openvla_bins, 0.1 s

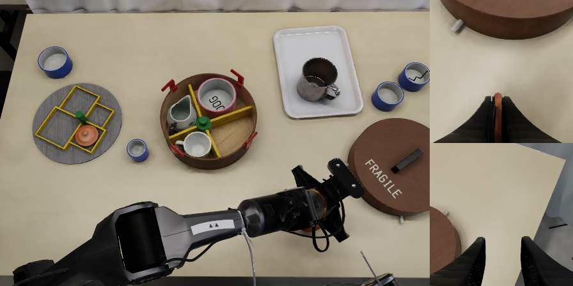R 470 160 582, 67 -3 74, 43 83 -36, 31. L 240 119 802, 49 5 87, 49 81 -33, 8. Camera 849, -1 -37 -93

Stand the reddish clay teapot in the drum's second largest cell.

128 128 128 128 128 128 80 117 117 122 128 127 123 0
